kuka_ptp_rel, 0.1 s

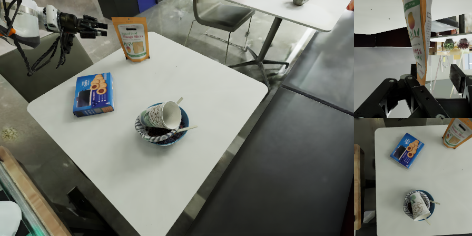R joints 33 52 15 -81 -91 97 133, 685 337 156, 72 -63 -29, 66 75 5, 51. Camera 303 -394 568, 43 36 -83, 63 -77 -1

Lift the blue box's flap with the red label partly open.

PTP_REL {A1 0.19, A2 -1.04, A3 0.43, A4 -1.95, A5 0.40, A6 -0.04, A7 -2.90}
GRIP(50.2)
